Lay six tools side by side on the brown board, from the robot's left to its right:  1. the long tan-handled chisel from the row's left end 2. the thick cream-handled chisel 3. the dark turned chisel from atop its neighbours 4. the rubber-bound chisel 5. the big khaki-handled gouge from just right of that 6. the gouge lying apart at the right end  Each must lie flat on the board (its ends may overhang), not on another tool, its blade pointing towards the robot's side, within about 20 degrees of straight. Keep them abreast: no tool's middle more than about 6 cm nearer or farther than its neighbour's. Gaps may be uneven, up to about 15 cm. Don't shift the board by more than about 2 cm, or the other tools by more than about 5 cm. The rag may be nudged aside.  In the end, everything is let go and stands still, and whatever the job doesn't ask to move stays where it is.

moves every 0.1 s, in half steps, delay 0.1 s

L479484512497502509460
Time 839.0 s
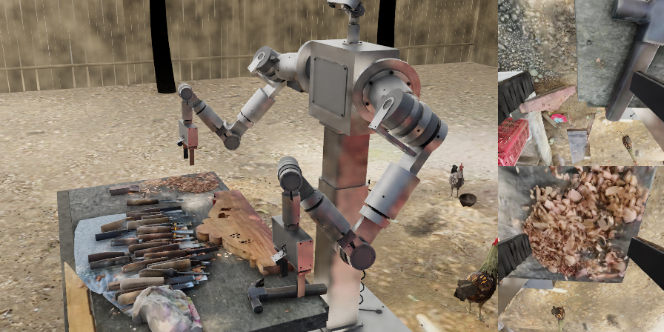C520 R434704811500600497465503594096e482687837 L529704559504600500465501594096e576688574

L456468523494502517460
L440456532493504525460
L430448537492504529471
L427446538491504531488
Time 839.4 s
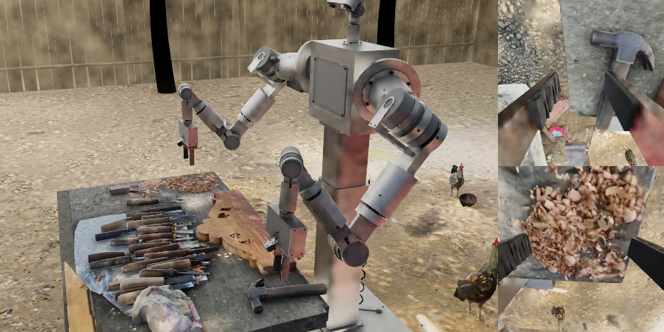C520 R434704811500600497465503594096e482687837 L519697565490599496467500594039e571687577

L426446540491504531500
L428446540489504530500
L428446540489504530500
L429446538492506529500
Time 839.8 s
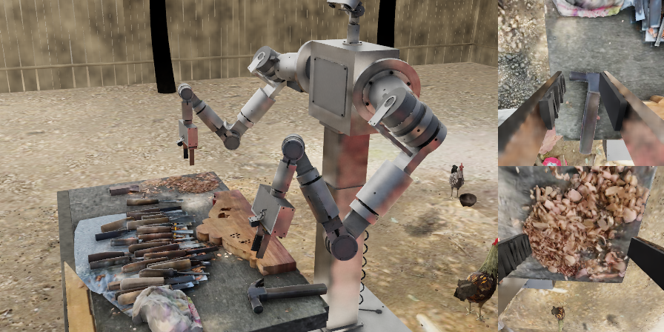C520 R434704811500600497465503594096e482687837 L505687572469595490469500595033e566685581

L427446538492506529500
L460470522494502517500
L494494506
hold
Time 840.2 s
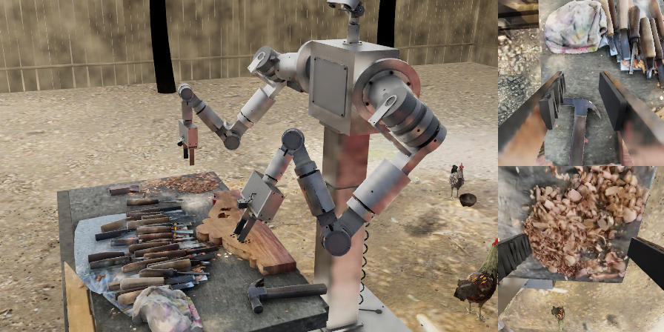C520 R434704811500600497465503594096e482687837 L492677579452587486473500596033e562683584

Le497500509
Le497500509
hold
hold
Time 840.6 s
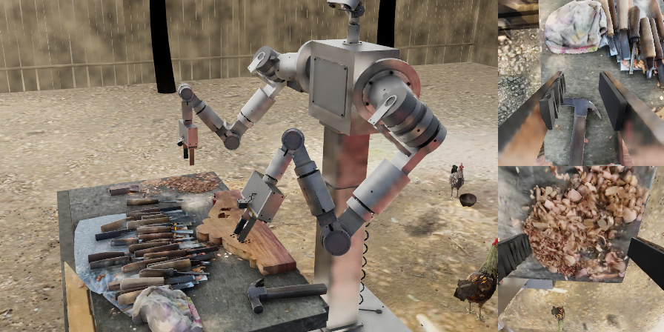C520 R434704811500600497465503594096e482687837 L492677579452587486472500596033e562683585

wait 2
L492502504e497498503
L469508515e492496506
L444516527502502501500e486492510
L423526538e481490512
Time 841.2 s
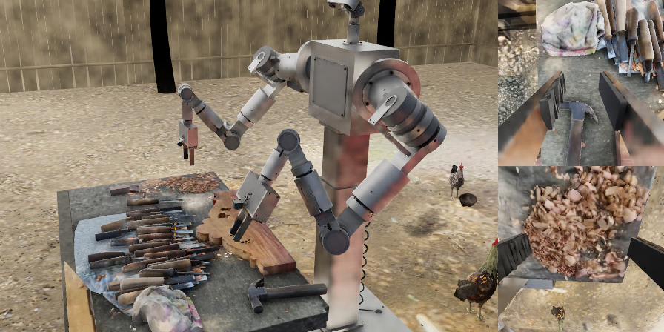C520 R434704811500600497465503594096e482687837 L487678581452587486473500596033e561683586

L406538549501502498500e476486515
L397548557e471482515
L394558560e471482517
L398568559e472480520
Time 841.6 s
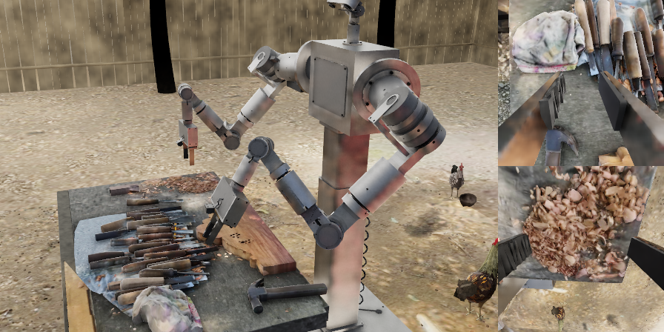C520 R434704811500600497465503594096e482687837 L466688592452587488474499597033e556680589

L406572556e472480520
L415574548e472480520
L426572540e474480520
L440564532498498499500e477482517
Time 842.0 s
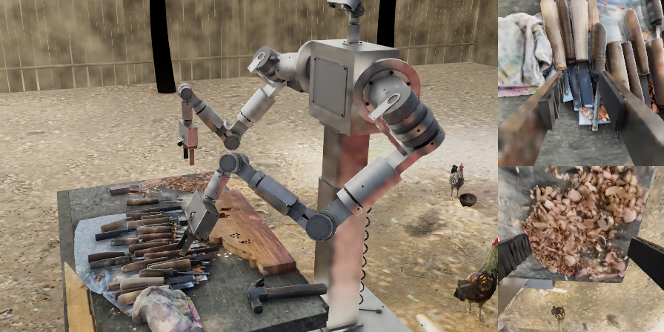C520 R434704811500600497465503594096e482687837 L446703603452587488474499597033e550676593

L454552522e480484514
L466540513e486488510
L481524506500498500500e492494506
L493508502e497498503
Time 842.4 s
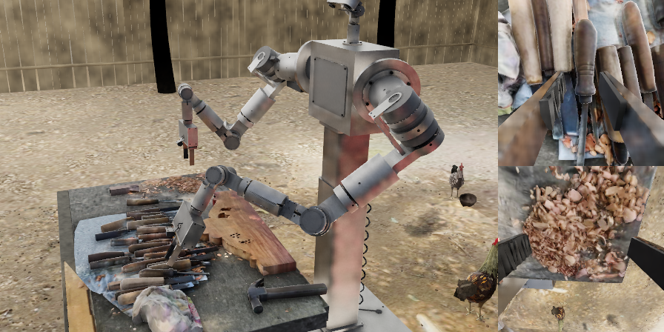C520 R434704811500600497465503594096e482687837 L437714608452587487473500596033e547673595

hold
hold
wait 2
L499510502
L497522503499502502500
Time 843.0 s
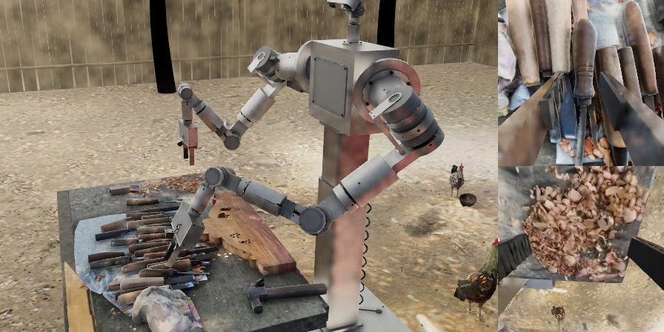C520 R434704811500600497465503594096e482687837 L436715608452587486472500596033e546673596

L499526502
L502526501
L500522500
L500520500
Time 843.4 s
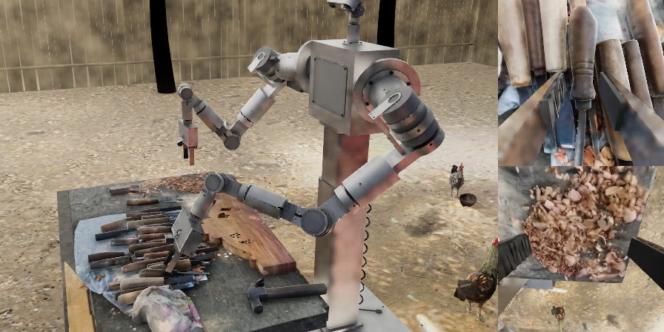C520 R434704811500600497465503594096e482687837 L436720608451586487473500596033e548674596

L500518500
L502516501
L502512501
L500510500
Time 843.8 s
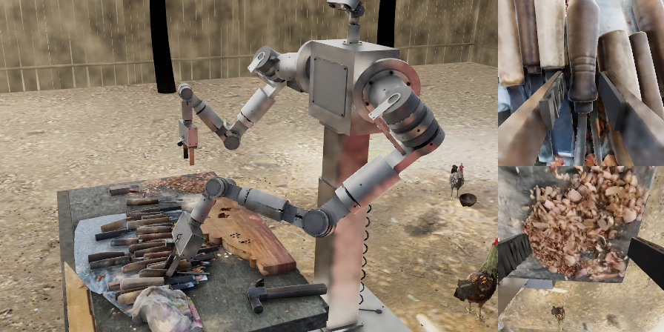C520 R434704811500600497465503594096e482687837 L436723608451586486473500596033e549675596

L500506500500500500468
L500502500500500500468
L500500500500500500473
L500500500500500500474
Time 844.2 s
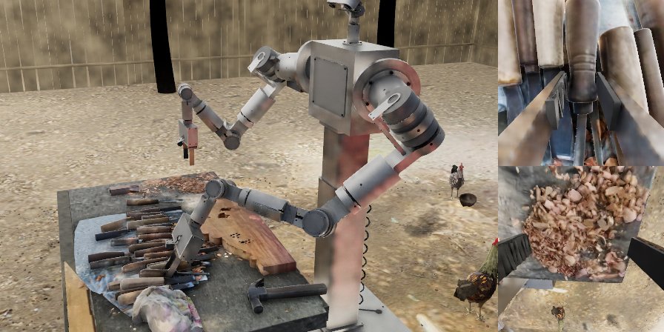C520 R434704811500600497465503594096e482687837 L436724608451586486473500596027e549675596

L500500500500500500474
L502492501
L500484500
L500464500
L500446500
L512442521501500496490
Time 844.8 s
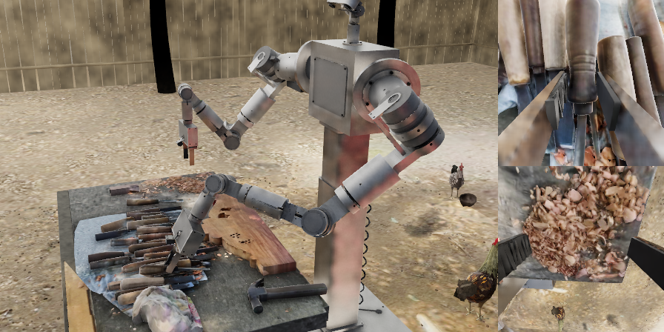C520 R434704811500600497465503594096e482687837 L436719608452586486473500596027e548674597

L526442541503498492490
L534446553503496492490
L537450558503496491490
L538452560503498491490
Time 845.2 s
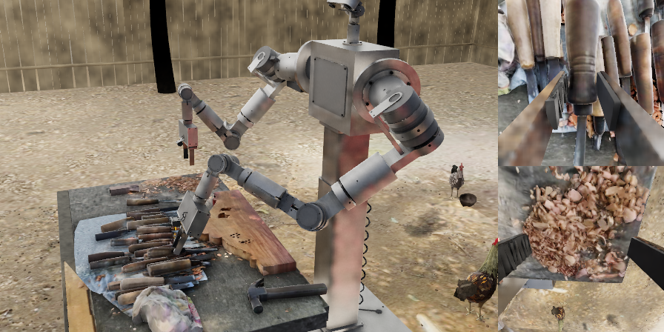C520 R434704811500600497465503594096e482687837 L443707617457589487471500596027e544671601

L539452558503498491490
L520474533
L501492509
hold
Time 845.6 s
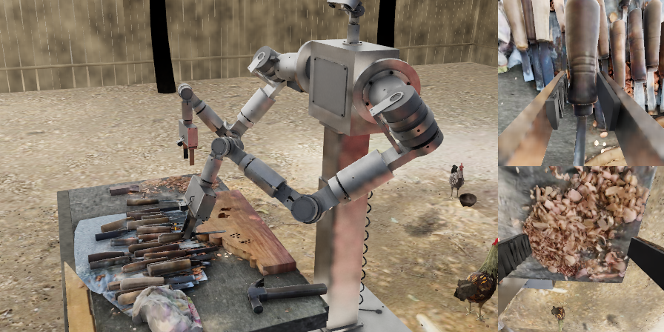C520 R434704811500600497465503594096e482687837 L449700625462592488470500595027e542669608

hold
L520516535e514512520
L572552619496500499490e545536569
L633576706495502496490e581552620
L672566746e606548644
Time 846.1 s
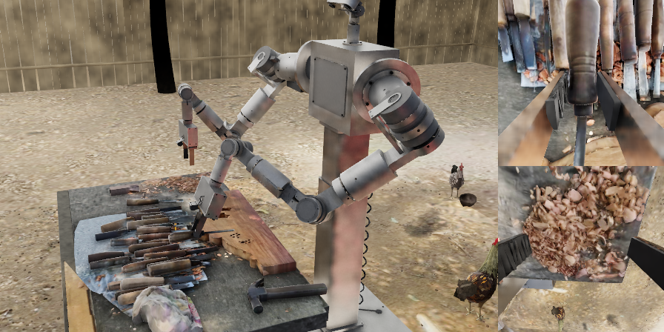C520 R434704811500600497465503594096e482687837 L459707643463592486469502595027e549673616

L670536726504502501490e608532632
L619510650508500503490e577516587
L549502560e532504535
L509500512
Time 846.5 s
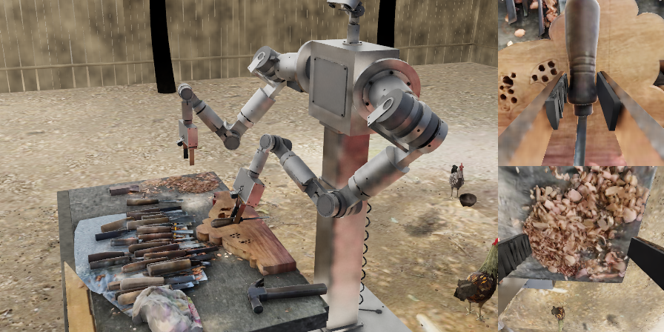C520 R434704811500600497465503594096e482687837 L487713681462592488469500595027e566680639

hold
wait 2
L500510500
L500520500498502499490
L503522499
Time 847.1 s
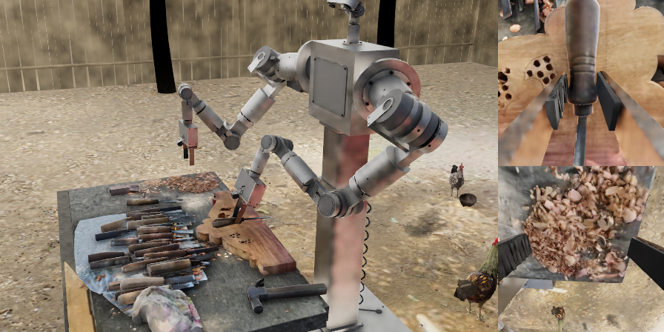C520 R434704811500600497465503594096e482687837 L488715681462592488469500595027e567680639

L500518500e484500473
L500512500e477498470
L498506495
L499504497499500502514
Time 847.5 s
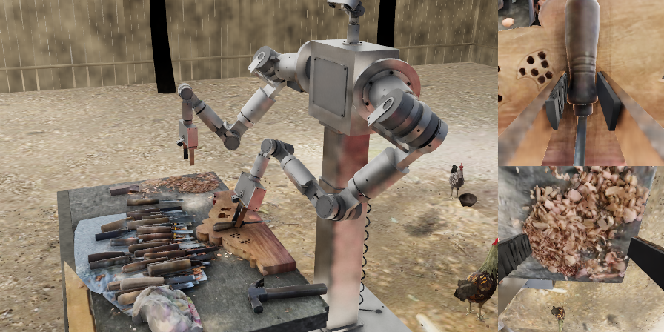C520 R434704811500600497465503594096e482687837 L488718681462592488470500595027e565680635

L500502500500500500514
L500500500500500500508
hold
hold
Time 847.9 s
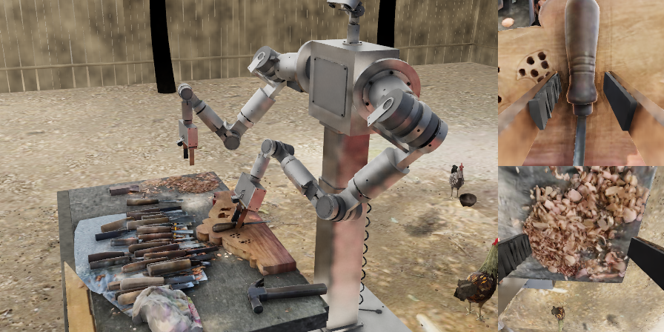C520 R434704811500600497465503594096e482687837 L488718681462592488470500595042e565680635

hold
L500492500
L500484500
L493458495e466482488
L488434487499498502500e452474485
L463430461497494509500
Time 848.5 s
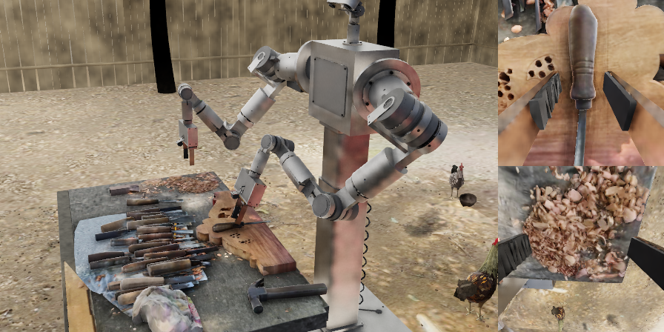C520 R434704811500600497465503594096e482687837 L487712680462592487470501595042e561678633

L445436440495492513500
L441440432495492513500
L441440434495492513500e451474453
L465466462497496508500e467482467
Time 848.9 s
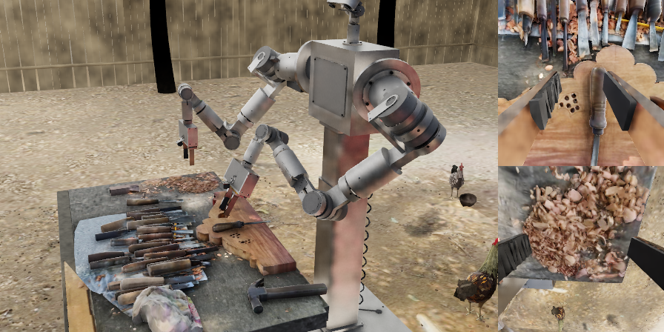C520 R434704811500600497465503594096e482687837 L477698668455588482464501593042e553674628

L489490488
hold
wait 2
L492504497e496498499
L471514487497504497500e489492490
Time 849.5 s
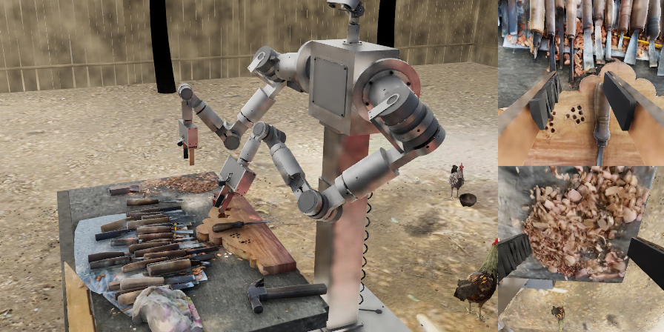C520 R434704811500600497465503594096e482687837 L473696665453586481463500593042e549672624

L442528473495506496500e476484479
L418536456493506495500e467476467
L399544432493508495500e459470460
L385546410496506494500e457464453
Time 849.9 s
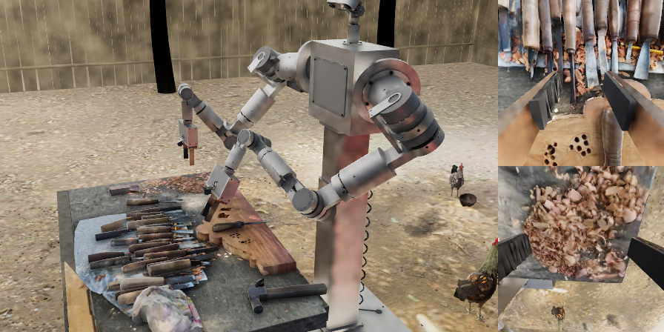C520 R434704811500600497465503594096e482687837 L459703658455587480468505595041e544668619

L380544389496502494500e454456450
L379536370499500497500e454452445
L385528353503498499500e459450443
L394518345504494501500e462450446
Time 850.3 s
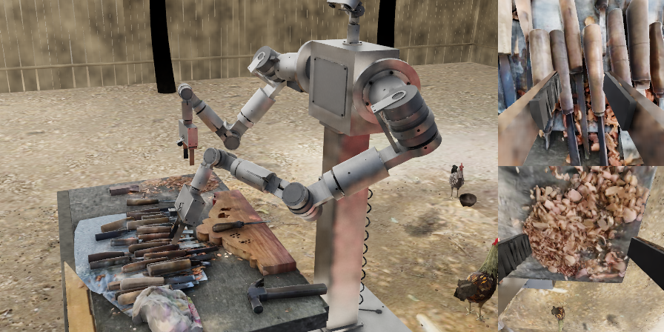C520 R434704811500600497465503594096e482687837 L434712634457588481471507596041e534659608

L407506344504490506500e466450452
L425496352504490506500e474456455
L442490371504492506500e479462463
L459488401504492508500e487472472
